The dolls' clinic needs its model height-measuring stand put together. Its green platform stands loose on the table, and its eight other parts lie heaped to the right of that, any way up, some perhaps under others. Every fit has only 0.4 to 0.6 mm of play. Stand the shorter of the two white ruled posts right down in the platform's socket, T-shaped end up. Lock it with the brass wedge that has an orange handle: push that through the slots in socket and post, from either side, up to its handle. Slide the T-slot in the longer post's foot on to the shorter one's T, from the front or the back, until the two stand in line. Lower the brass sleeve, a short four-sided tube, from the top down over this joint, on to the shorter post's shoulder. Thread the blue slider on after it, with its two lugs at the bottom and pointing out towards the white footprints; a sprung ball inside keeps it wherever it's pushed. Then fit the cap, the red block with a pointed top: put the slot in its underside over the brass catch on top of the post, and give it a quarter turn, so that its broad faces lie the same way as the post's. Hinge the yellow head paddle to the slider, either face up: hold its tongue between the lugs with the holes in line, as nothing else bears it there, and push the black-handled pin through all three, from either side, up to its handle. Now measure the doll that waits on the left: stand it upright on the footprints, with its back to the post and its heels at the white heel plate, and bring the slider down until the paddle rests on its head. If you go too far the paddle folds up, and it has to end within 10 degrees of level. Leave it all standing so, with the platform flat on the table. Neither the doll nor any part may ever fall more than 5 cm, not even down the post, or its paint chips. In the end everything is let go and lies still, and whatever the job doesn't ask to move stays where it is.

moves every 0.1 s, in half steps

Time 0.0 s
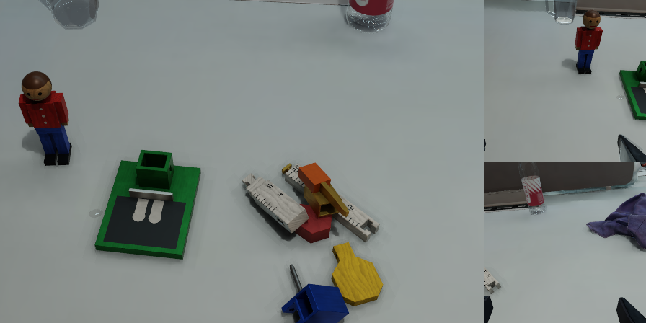C550 R569617318503519598599509495087 L424623327509534594600497492088

R486486505492498507500 L512488505496510504500
R473472510485494511500 L525478510493522509500
R451462517471492522500 L547468521493542512500
R433468524456490529500 L564472528493556516500
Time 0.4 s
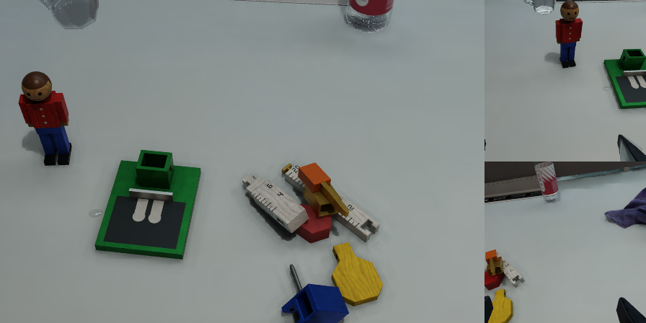C550 R561612321493533594598518501087 L429622330522543588597500476088

R416490530440490532500 L580490533495570516500
R404508530432492531500 L589500536497580514500
R392526531425496523500 L601512540503584508500
R388532531425500515500 L609516541508586501500
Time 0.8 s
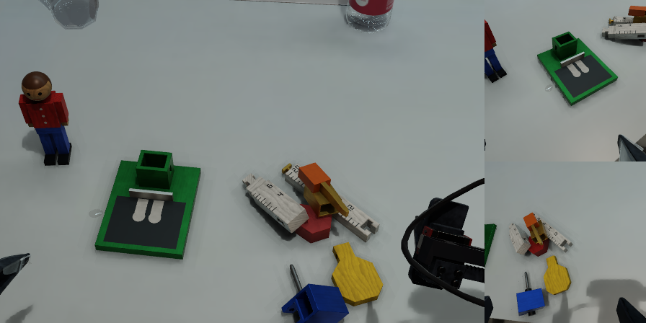C550 R541614328479569569595532496087 L446626336557552564574501433088

R386538530430504505500 L603520539512572495500
R386542528434506498500 L597518536513560489500
R397538523449506493500 L574512527511540491500
R413532518461506492500 L553506521510526493500
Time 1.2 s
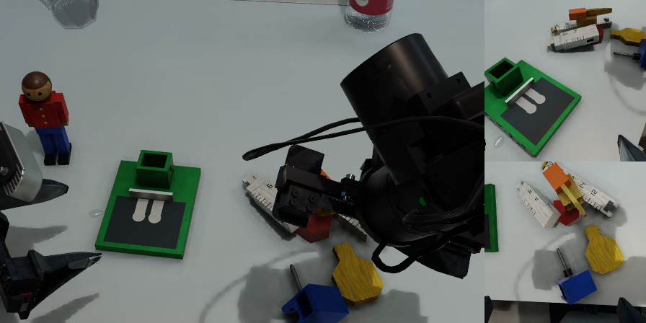C550 R519622335481590539595527483087 L462631342577547543549500413088

R439522512475504492500 L527498512508512495500
R456516509484504493500 L512494503506506496500
R482506501492504497500 L506492500504504498500
L504496496
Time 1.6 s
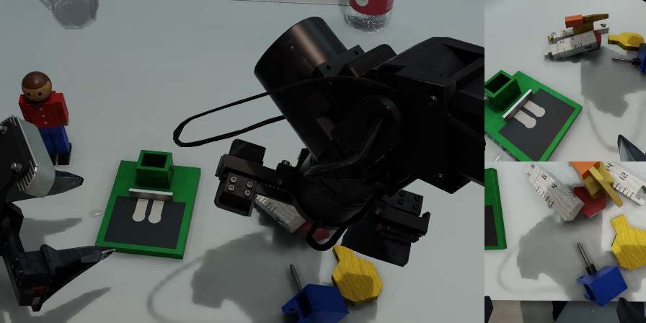C550 R511625337484594530595522480087 L464631344579545542546503411088

R506498498 L504498496
R506498500 L504498496
R504498500 L502498496
R504498500
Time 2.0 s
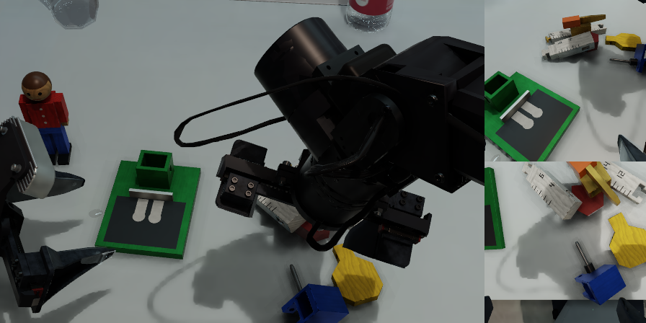C550 R511625337485594530595522479087 L465631343579545541545502411088

hold
hold
hold
R501496510503486492460
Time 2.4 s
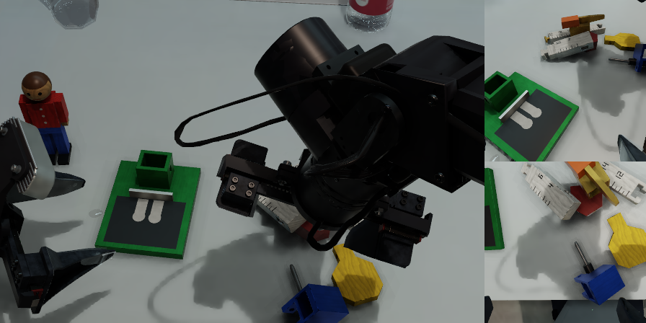C550 R511625337485594530596521480080 L465631343580545541545502411088

R499492518505474486460
R496504532508454475471
R496520538508440467490
R495538550509426459500
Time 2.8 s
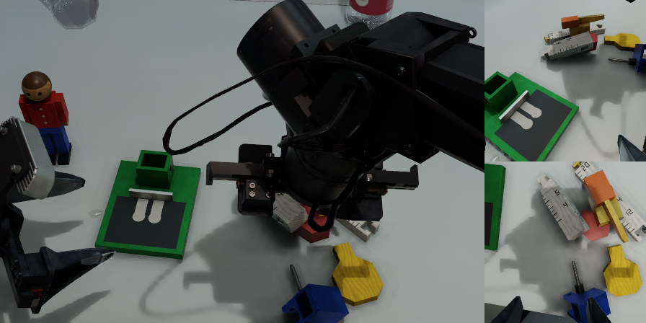C550 R509626343491594532599507509045 L465631343580545541545502411088

R496548556511416455500
R496556556509420457500
R494554555508428461500
R493544545504448474500
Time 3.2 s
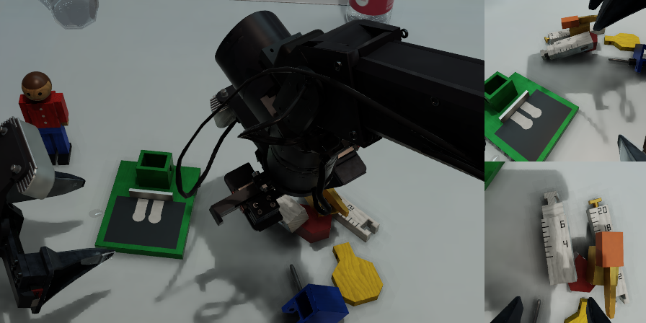C550 R509636353500594533584482551045 L465631343580545541545502411088

R494536532503462482500
R495520518501480492500
R497508508502490498500
R496502504
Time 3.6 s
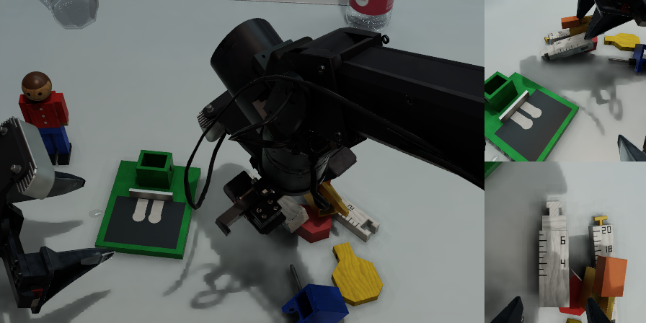C550 R508640355501594534576478561045 L465631343580545541545502411088

R496502502
hold
hold
hold
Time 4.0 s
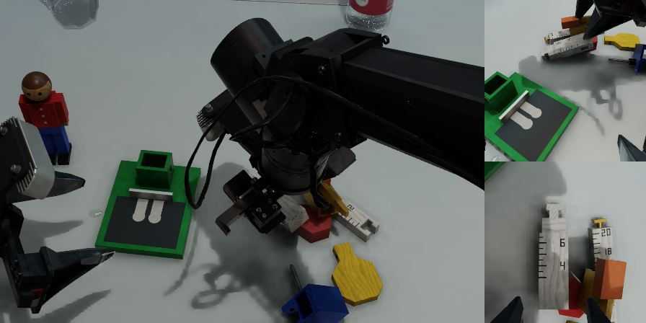C550 R508640356501594534576477561045 L465631343580545541545502411088

hold
hold
R496518506
R497536512
R499548516
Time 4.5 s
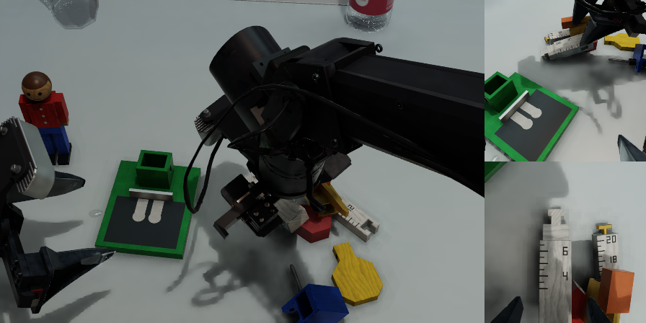C550 R507644357500594534576478561045 L465631343580545541545502411088

R499548518
R499536516
R499526512
R498514506
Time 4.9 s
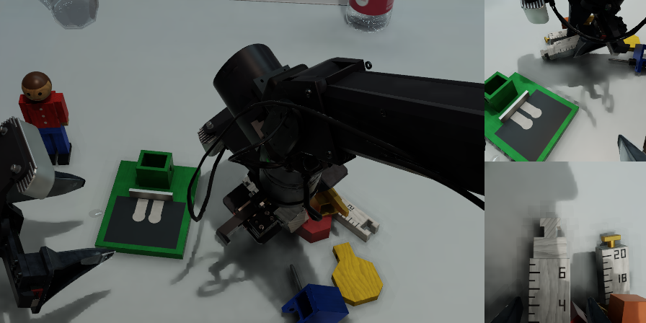C550 R508650360500594534576478561045 L465631343580545541545502411088

R498506502
hold
hold
hold
R500502500498498500460
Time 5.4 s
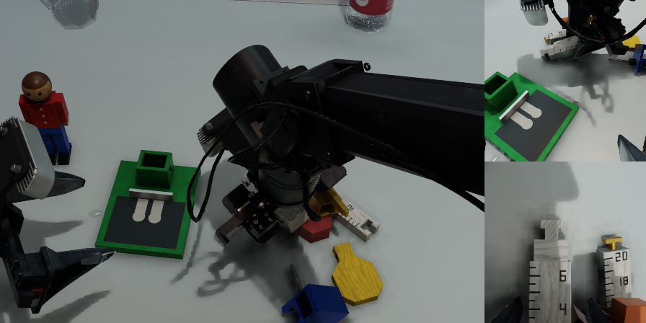C550 R508650360500594534576478561037 L465631343580545541545502411088

R500502500498498500460
R500502500500500500471
R502502500500500500474
R502500500500500500474
R500500500500500500474
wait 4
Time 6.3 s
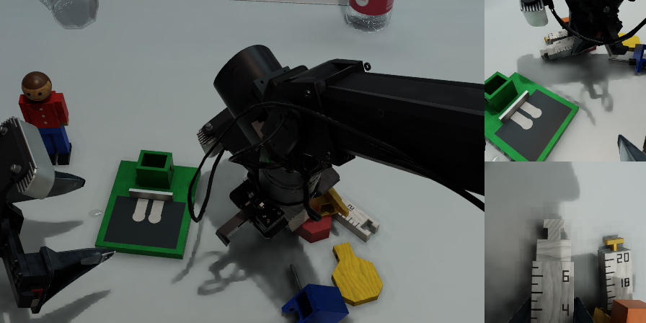C550 R507650360499594534575478562026 L465631343580545541545502411088

R502482500 L506480504490496497460
R502462498 L512460505480494493460
R500438498502498500490 L525436510455484485466
R498422500508496501490 L533426512430476478485
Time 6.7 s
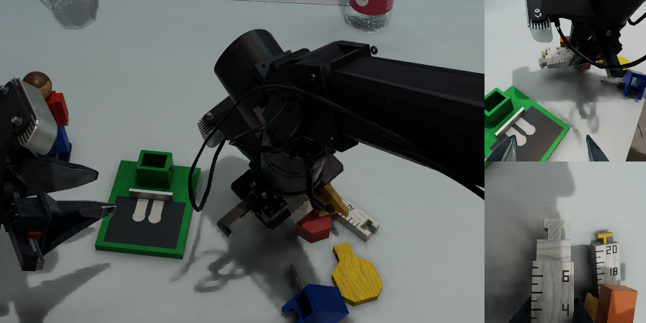C550 R508644359500594534575478562026 L469620345581545537548485414043

R498420494524482506490 L539430515408466476495
R497424488541470509490 L543440517394460475500
R493422492559460510490 L547458517388454477500
R488420497571456511490 L549470519386452479500
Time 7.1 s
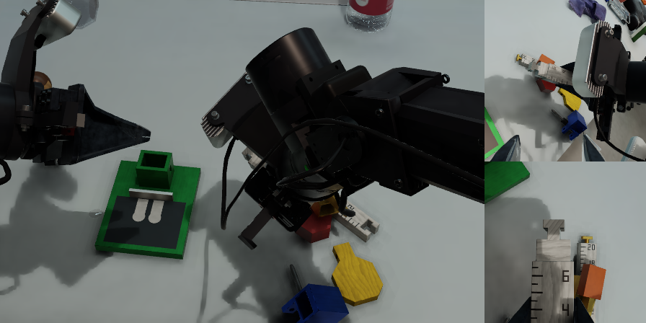C550 R509632355486583555564465569026 L478607350582552526557433453041

R486420501579458509490 L553482521389450483500
R484420503581462507490 L558488522389450487500
R483426509576470505490 L560502522401452490500
R483432513570478503490 L559514520411456494500
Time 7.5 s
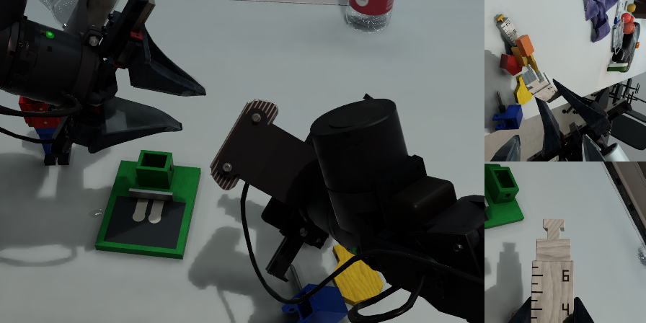C550 R507623353469552580549437560026 L490605355581557514555418519041

R485444515556484502490 L549524517434466498500
R485452517544490503490 L539526513454474501500
R489464515526494502490 L519518509476484502500
R495480508512498501490 L506508506490492503500
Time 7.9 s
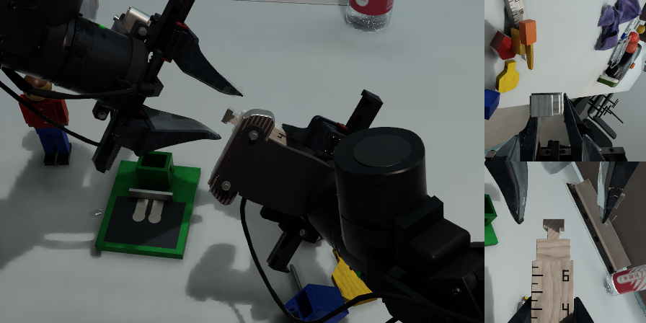C550 R505617355464534587546425548026 L496608356580560509550426546041

R496486504506500502490 L500502506
R496488504504500504490 L498504506
R496488502 L498508504
R496488502 L498506502
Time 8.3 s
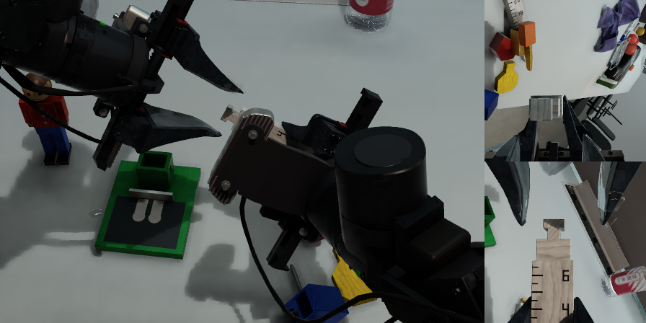C550 R505617355463533587546425547026 L496608356580560509550427547041

R498490502 L498504502
R498494502
R498496502
R500496500
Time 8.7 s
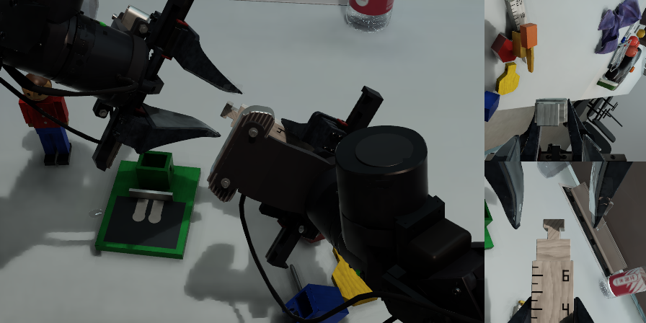C550 R505616355463532587546425547026 L496609357579560510550427547041

hold
hold
L512512503498504496500
L524524506496508494500
L534524506498508494500
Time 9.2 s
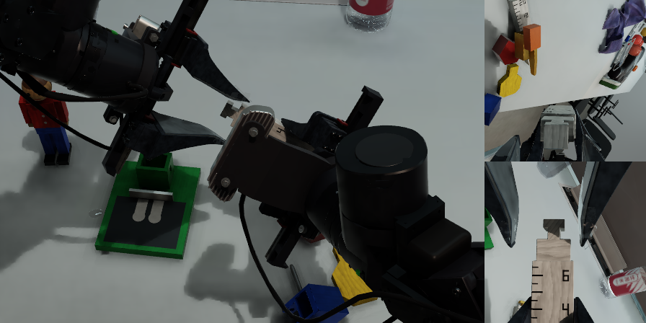C550 R505616355463532587547425547026 L498613357579560506551428548041

L538518506500504494500
L534508506502502494500
L524506504
L512498505
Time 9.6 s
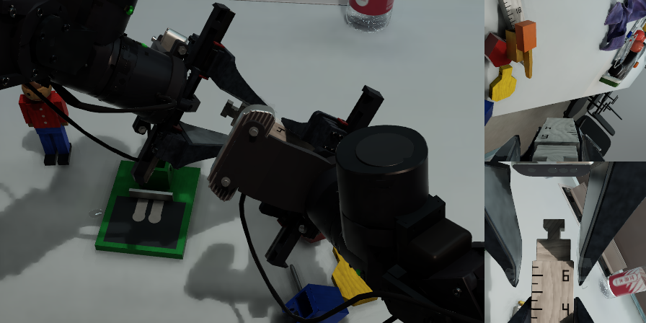C550 R505616355463531588547425547026 L504616357581559505550428548041

L504496506
L502496504
L500496504
L500496504
L500496504
L500498502
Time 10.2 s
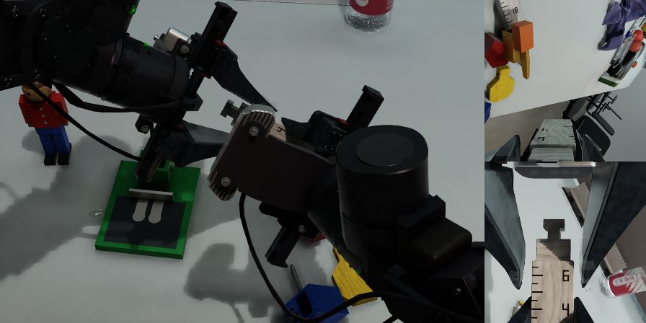C550 R505616355463531588547425547026 L504616358581558505549427547041

hold
hold
hold
L500500500500500500460
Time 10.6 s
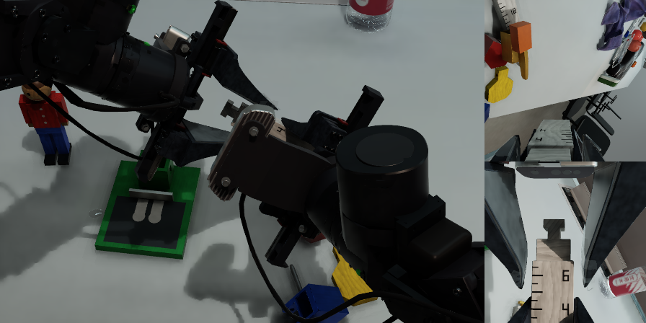C550 R505616355463531588547425547026 L504615358581558505549427547033

L500500500500500500460
L500500500500500500474
L500500500500500500475
L500500500500500500475
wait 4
R500500500500500500515
R500500500500500500515
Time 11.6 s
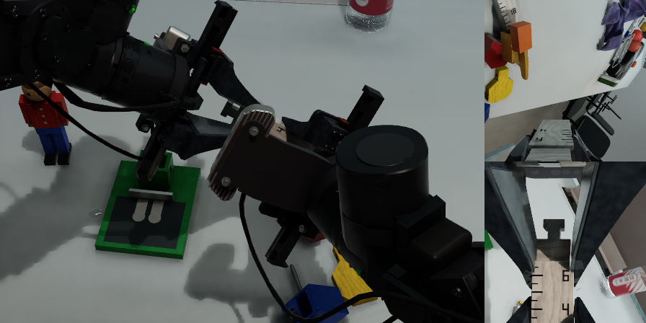C550 R505616355463531588547425546033 L504615358581558505549427547026

R500500500500500500513
hold
hold
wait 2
R507496484
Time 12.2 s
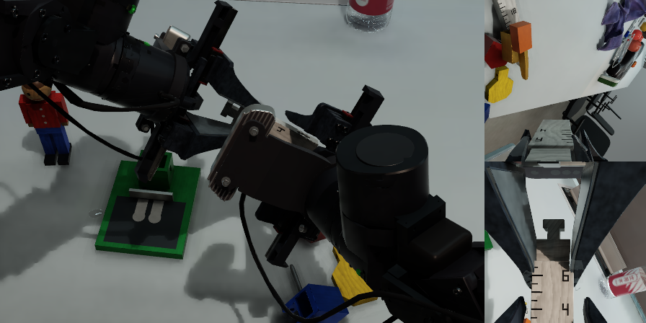C550 R505615355463531588547425546040 L504615358581558505549427547026

R514488465
R531490458496496500500
R548498463494494500500
R567524480476480508500
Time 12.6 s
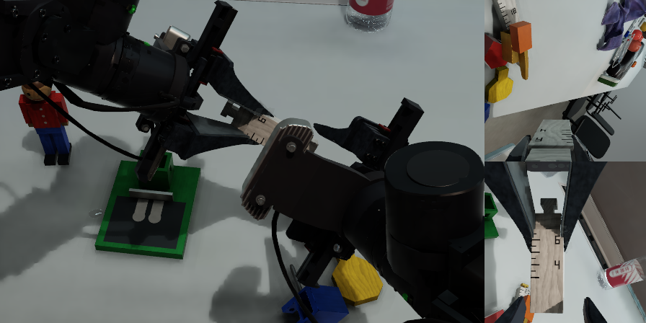C550 R513613349460533586547427550040 L504615358581558505549427547026

R576544493459464513500
R541562509446454526500 L490492507509500511490
R497568516438448536500 L479484511517500521490
R448572525437452546500 L463486520529504538490
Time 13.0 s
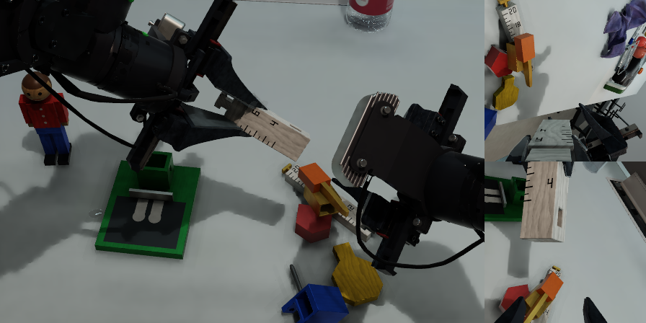C550 R521623353435548559542457580040 L502614360576565510556429542026

R418570529437458550500 L451490523535508552490
R403554524451470541500 L440504528540514566490
R403536518464478532500 L432520529539520576490
R419518511479486521500 L428534529533526582490
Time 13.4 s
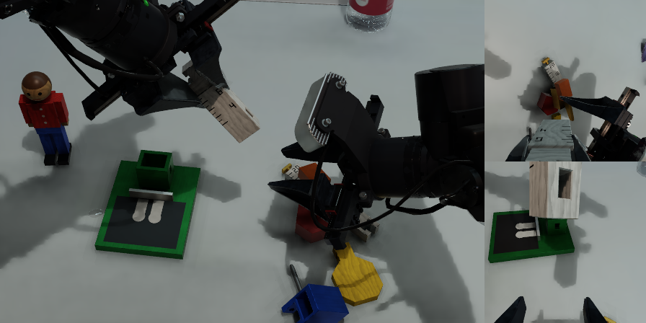C550 R505633359416544533533492594040 L491613367547585524583449520026

R438510508487492515500 L428538529530530586490
R466502504495496508500 L430542527524534585490
R486500499496496504500 L431544525519536583490
R496500496 L443546520512532567490
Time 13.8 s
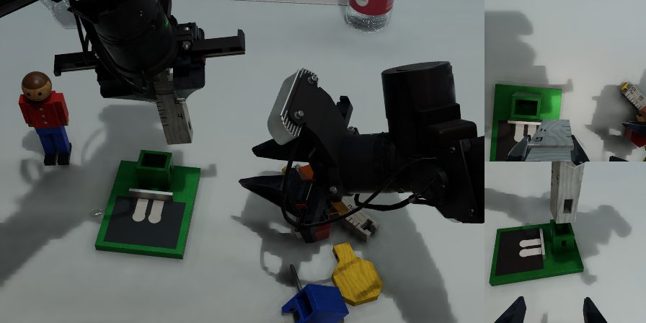C550 R499634361414541530532497595040 L480620373507594532600494496026

R498502494 L455544517510526555490
R498504494 L473542510504516532490
R498504494 L486540503503506516490
R498504496 L494524502500502506490
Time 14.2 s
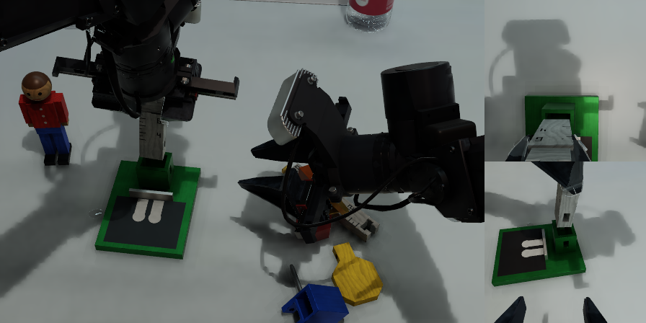C550 R499634360414541529531498595040 L476628374494594534598511487026

L496508502
hold
hold
hold
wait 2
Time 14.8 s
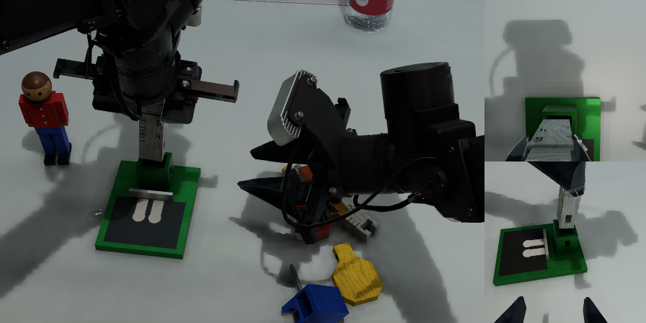C550 R498634360413541528531498595040 L476629374493594535598512486026

hold
hold
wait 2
L500502500
L500504500496500502490
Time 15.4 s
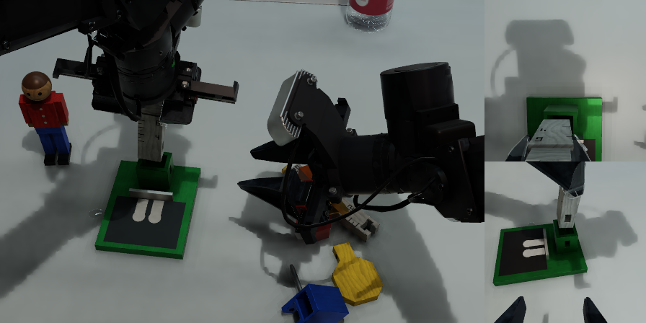C550 R498634360413541528531498595040 L476629374492594534598513486026

L502504500
L500506498494500500490
L500506498494500500490
L502506498
